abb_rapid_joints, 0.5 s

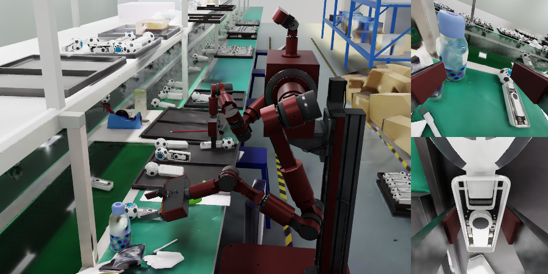R joints 143 -127 -18 -117 -63 98 105, 344 -427 37, -2 0 -100, -3 100 0, 43. L joints -67 -96 106 -141 20 51 -23, 461 421 130, 93 0 -37, 11 -96 27, 92. Camera 73 1705 861, 14 -93 -34, -99 -15 0
T_ROB_R: MoveAbsJ [142.5,-127.3,-18.1,-117.4,-62.7,97.8,104.7], vmax, fine, tool0;
T_ROB_R: g_MoveTo 43.3;
T_ROB_L: MoveAbsJ [-67.1,-96.4,105.8,-141.1,20.1,51.2,-22.9], vmax, fine, tool0;
T_ROB_L: g_MoveTo 91.8;

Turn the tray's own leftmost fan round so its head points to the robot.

T_ROB_R: MoveAbsJ [142.6,-127.3,-17.8,-117.5,-62.7,97.8,105.8], vmax, fine, tool0;
T_ROB_R: g_MoveTo 59.3;
T_ROB_L: MoveAbsJ [-67.4,-96.6,105.9,-141.0,20.3,51.2,-22.9], vmax, fine, tool0;
